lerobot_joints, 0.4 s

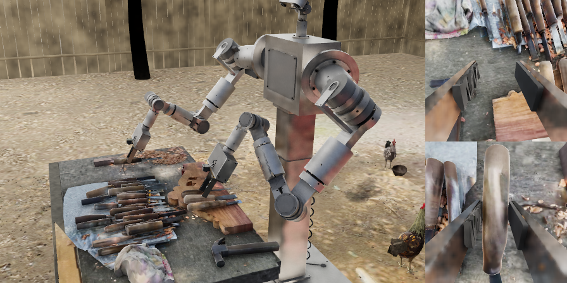R joints 131 -76 -92 -81 -4 95 16, 630 -340 89, 50 -5 -87, -10 -99 0, 28. L joints 50 73 -41 -118 -15 119 -56, 469 291 185, 50 -8 -86, -17 -99 0, 42. Camera 946 1674 908, -32 -88 -34, -94 34 0
{"right_j1.pos": 130.6, "right_j2.pos": -76.4, "right_j3.pos": -92.3, "right_j4.pos": -80.9, "right_j5.pos": -3.7, "right_j6.pos": 94.5, "right_j7.pos": 15.6, "right_grip.pos": 30, "left_j1.pos": 50.4, "left_j2.pos": 72.9, "left_j3.pos": -41.2, "left_j4.pos": -117.8, "left_j5.pos": -14.6, "left_j6.pos": 119.2, "left_j7.pos": -56.3, "left_grip.pos": 43}

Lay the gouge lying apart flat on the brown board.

{"right_j1.pos": 130.3, "right_j2.pos": -78.7, "right_j3.pos": -94.2, "right_j4.pos": -89.1, "right_j5.pos": -3.6, "right_j6.pos": 102.2, "right_j7.pos": 14.0, "right_grip.pos": 0, "left_j1.pos": 50.4, "left_j2.pos": 72.9, "left_j3.pos": -41.2, "left_j4.pos": -117.8, "left_j5.pos": -14.6, "left_j6.pos": 119.2, "left_j7.pos": -56.3, "left_grip.pos": 42}
